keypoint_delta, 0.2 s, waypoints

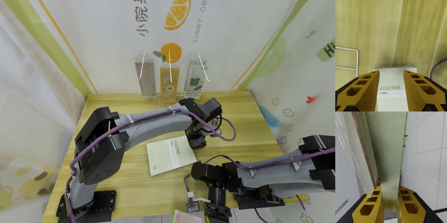R 159 538 -89, -23 12 -97, 6 99 11, 17. L 143 544 223, 29 96 3, 21 -3 -98, 43. Camera 620, 3 83 56, 100 -3 0

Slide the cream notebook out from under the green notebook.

R498497499505513502502480498 L510517493483506505482504496
